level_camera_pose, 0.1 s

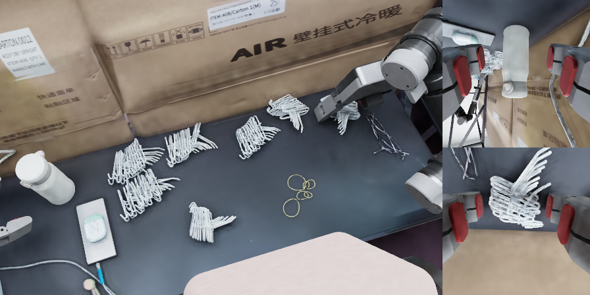R 313 877 494, -6 98 20, -96 0 -29, 106. L -447 803 221, 62 54 57, -68 0 73, 106. Camera 897, 0 92 40, 100 0 0
R578719374494598520404500471106 L388701305562554557432500573106

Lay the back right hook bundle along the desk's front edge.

R578719374494598520404500471060
